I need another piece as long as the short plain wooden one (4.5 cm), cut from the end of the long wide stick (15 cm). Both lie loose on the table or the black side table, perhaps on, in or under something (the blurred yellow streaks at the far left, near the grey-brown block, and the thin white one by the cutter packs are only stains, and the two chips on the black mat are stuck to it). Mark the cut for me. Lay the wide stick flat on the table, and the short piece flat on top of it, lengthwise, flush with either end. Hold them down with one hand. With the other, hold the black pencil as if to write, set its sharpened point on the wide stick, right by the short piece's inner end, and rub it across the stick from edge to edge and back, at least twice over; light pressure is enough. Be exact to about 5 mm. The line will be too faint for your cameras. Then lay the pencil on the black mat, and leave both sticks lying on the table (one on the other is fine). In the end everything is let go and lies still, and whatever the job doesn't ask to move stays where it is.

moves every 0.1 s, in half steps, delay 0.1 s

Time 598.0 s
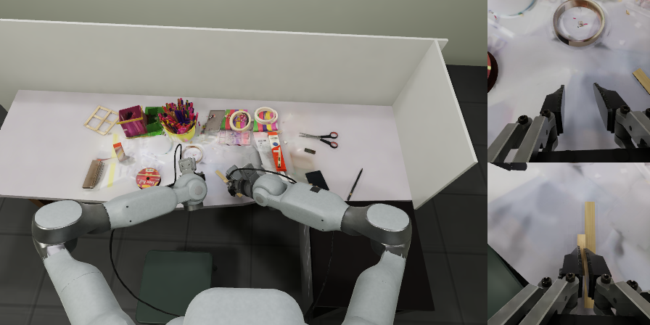C561 R489794392461581544574500567008e592700313 L456790397491584554598498520030e393692311

R485504511 L496484509504506501500
R486504507 L498486508504506501500
R493504504 L504484509
R493504504e484478513 L500488506
R491504504e482474516 L502486509502504499500
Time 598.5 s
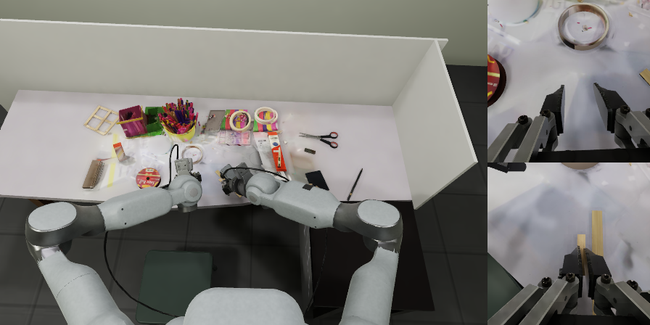C561 R485795393461581544575500567008e587699316 L454789398491583556599500516030e391690310

R490502508 L499484510504506501500
R492502508 L498484510504506501500
R497500505 L502488507
R501500504 L506488508
R503502503 L511488507
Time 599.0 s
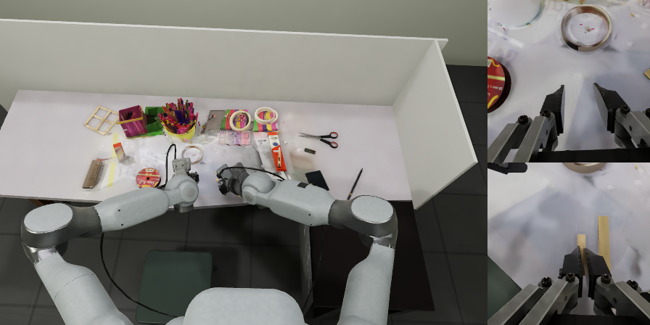C561 R482795393461581544574499567008e584697318 L452789398492582556599501513030e390690309

R503502503 L508488508
R503500503 L508488508
R503500503 L508488508
L507490506
L505492503
L504496501
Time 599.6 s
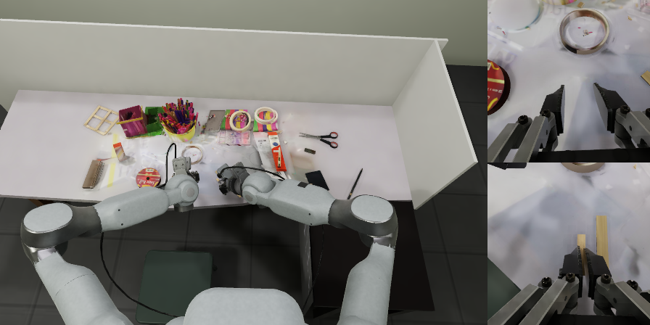C561 R483795394461581544575499567008e584696318 L452788399493582557599500513030e390689309

hold
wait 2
R498504508
R498506516500502502493
R498510532
R498516539
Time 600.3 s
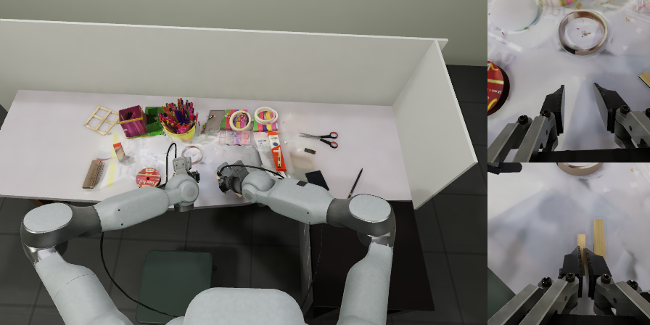C561 R482796396461580545575500566008e583697318 L453787399493582557599500513030e390689309

R498514539
R503510521
R502510515
R500514515e482496508
R500514515e480496507
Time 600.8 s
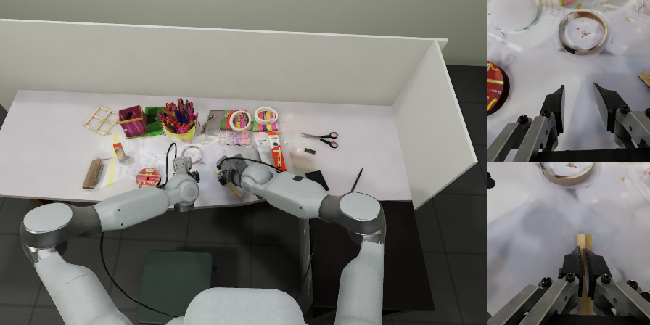C561 R481798404461580545575500566008e578698320 L453787399493582557599500513030e390689309

R502508515
R502506517
R500504508
R501510502
R500516500
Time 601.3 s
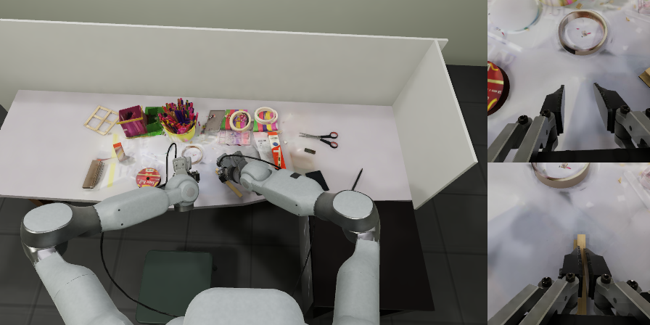C561 R481799407461580545575500566008e574697321 L453787399493582557599500513030e390689309

R500516498
R500508498
R499504498
R499502498
R499502496
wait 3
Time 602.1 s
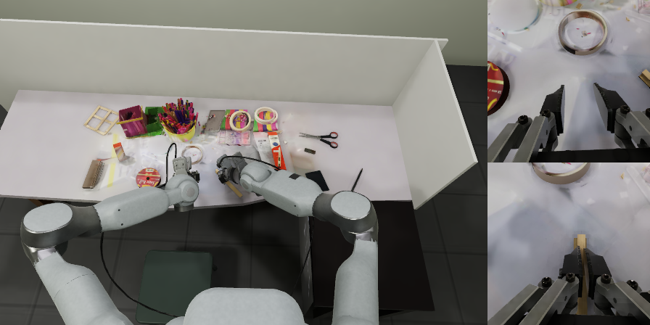C561 R481801407461580545575500566008e573698321 L453787399493582557599500513030e390689309

hold
R500502498
R503504497
R500506498
R502506500
R501504502
hold
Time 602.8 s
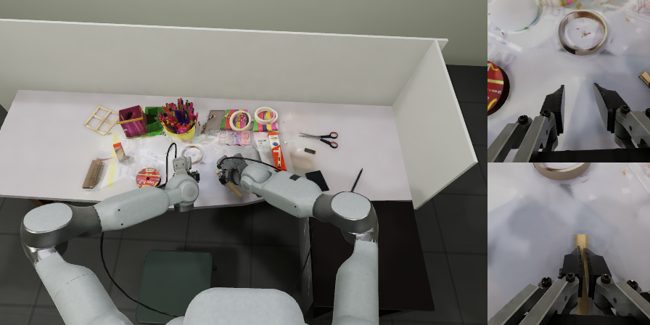C561 R482802406461581545575500566008e574699321 L453787399493582557599500513030e390689309

R498500501500502498514
R498500500500502500507
R497500497
hold
hold
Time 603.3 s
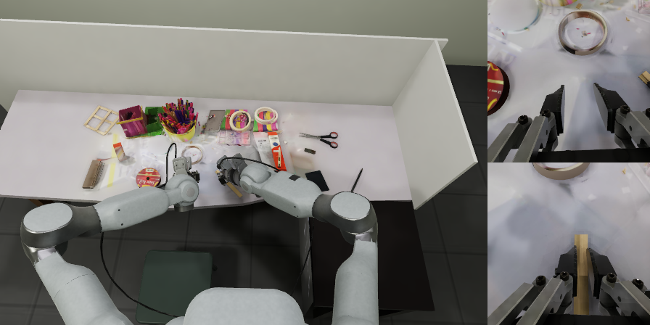C561 R481803406461581545576500565014e573699321 L453787399493582557599500513030e390689309

hold
R500494500
R500490500
R500486502500500498507
R501484504500500498507
R500488502500500500505
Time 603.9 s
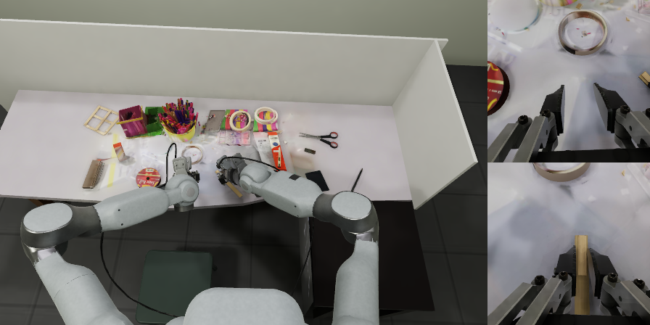C561 R481801406462581545576500565018e574698321 L453787399493582557599500513030e390689309

R501494502
R502498500
hold
hold
R503498503
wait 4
R506494500
R515486498
R536474495502504500500 L502500500500504500500
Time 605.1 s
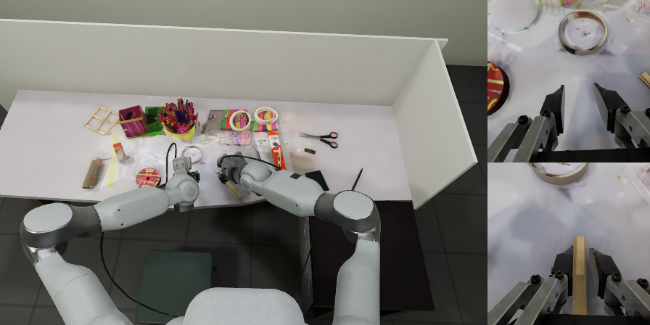C561 R482799406462581545576500565021e576697320 L453787399493582557599500513030e390689309

R552468490502508500500 L503502503500506498500
R559476486502512500500 L503504503502512499500
R560486482502516500500 L503506503502516500500
R559492480500518502500 L504508499500516500500
R561494480500518502500 L507504504502520499496
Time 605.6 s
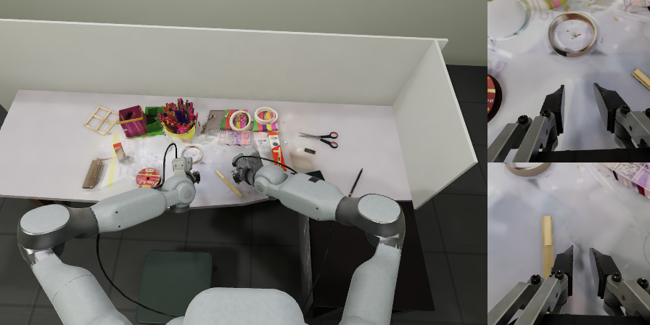C561 R499794405468580550583498555021e589694316 L455788399500581559600498503030e388689307

R560494482501518502500 L507506506502522499500
R563496481501520502500 L505508503500522500500
R563498481502520500505 L505508505502524500495
R563498481502518500505 L504506507502524499500
R563498481501518502500 L501510504502522500500
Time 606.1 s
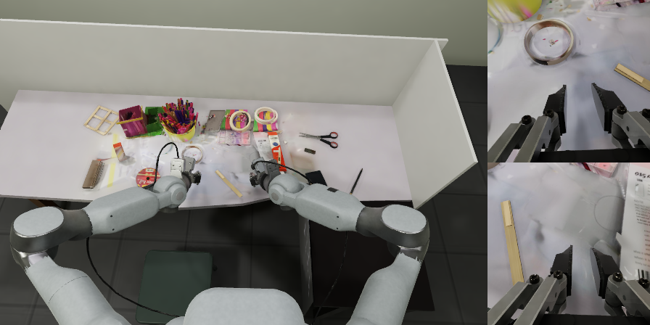C561 R517792401478579557592498539023e601694309 L459789401514579559598497480025e386687305

R565496481501520502500e540516463 L502508507502522500495e490506489
R565498481500520500500e538520462 L505508505500524498500e490508489
R560498482500520502500 L503510505500522498500
R562498483501520502500 L501510504502522500500
R566498484502520500500 L503510503502522500500
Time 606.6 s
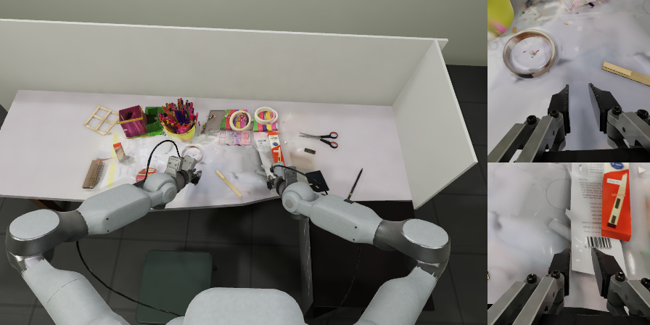C561 R535791398489578561598498521025e611696300 L463790402529578556591496459020e384688304

R567500482500520500500 L502508507502522499500
R564498485502520500505 L504508507502522499493
R566500486502518500505e528514462 L504510507502522500493
R567502482501518502500e527516459 L506508508502524500495
R568502482501520502500 L504508509502524499495
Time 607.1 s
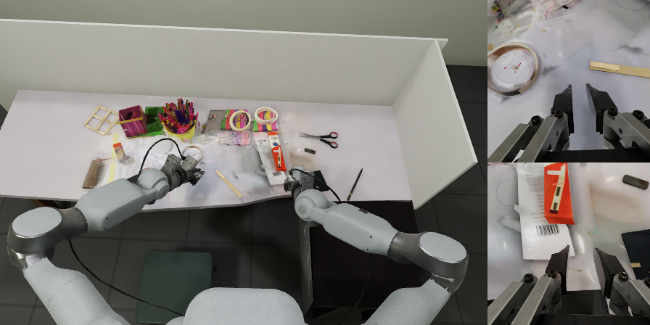C561 R553790395500577564600498502029e618696292 L466792403542576550579496439015e385687305

R566502484500520500500 L502508509502522499500
R566500486500520500500 L502510509502522500500
R567500486502520500500 L506508508502522500500
R568502484502518500500e520510464 L504508509502522500500e515514512
R566504484502518500500e517512465 L504508509502522500500e515516512
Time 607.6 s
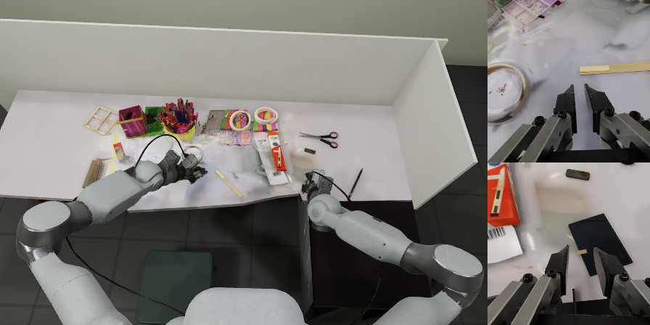C561 R572790391512576564599498484030e624696284 L470793404553574541564497423011e389687308

R568504484502520500505 L506510510502522499500
R568502484502520500505 L506510508502522499500
R570502485502520500500 L502512507502522500500
R570502485500520500500 L500514506502522500489
R569504487500518500500 L502512507502522500489
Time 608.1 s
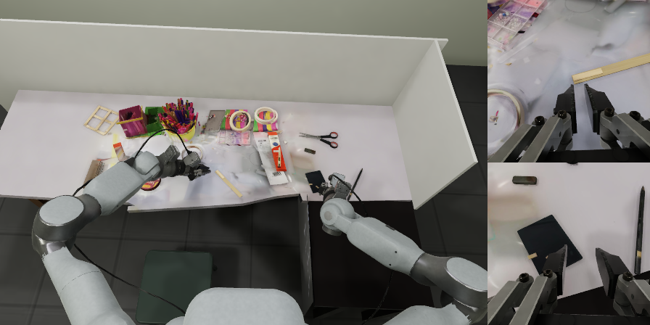C561 R590790388523575562594499467034e628697277 L474794406563572530545498411008e395690313

R565502490502518500500e511506474 L500514506502520500495
R546504491502512500500e507510479 L496510507500512500500
R533502492500510500500 L495510505500510502500
R533502492500510500500 L497510503500510500500
R532500496502508500500 L501508502500508500500
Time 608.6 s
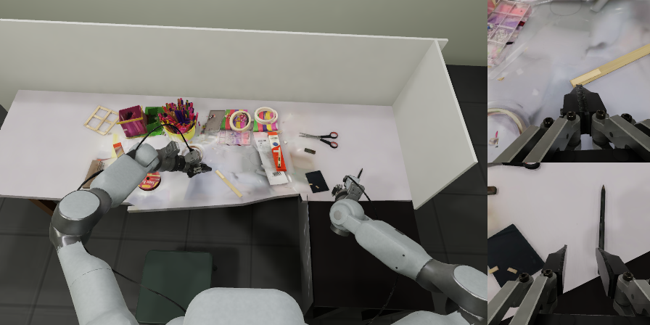C561 R602790385530575559589499455034e630697272 L475795407568571521530499405000e402693317

R528504495500506500500 L498510501500506502500
R522504495500506500500 L498506501500506500500
R517502496 L498506500500506500500
R511502497 L496508499
R511502497500504500500 L498506500500502502500
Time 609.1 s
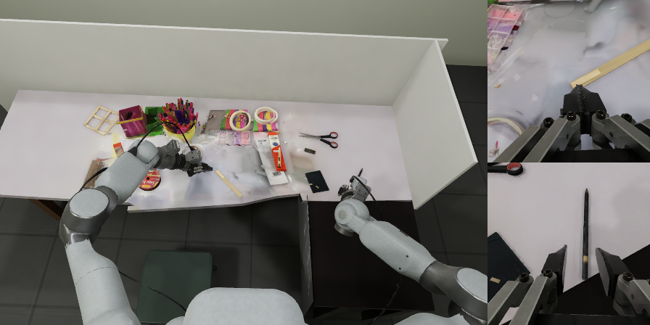C561 R608790384533575558587499451034e630697271 L476795408569570517525500403000e406696319

R511502497500506500500 L499506498500504500500
R516502496 L499504498500506500500
R511504497502504500500 L496506499
R507504498 L498504501
R502504499 L497506497
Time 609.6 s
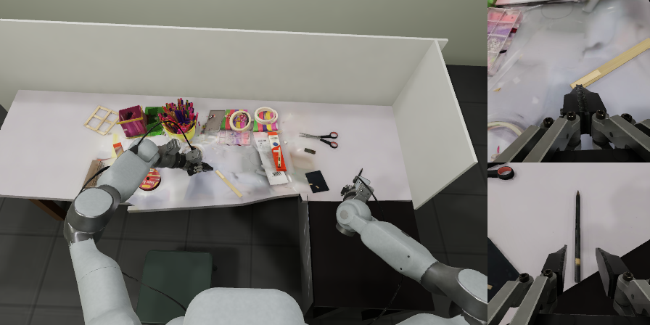C561 R611790384535574557586500448034e631697270 L476796408570570516522500402000e408696319

L497506497
L499504498
hold
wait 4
R502506507 L508504500
R506514516 L515508500
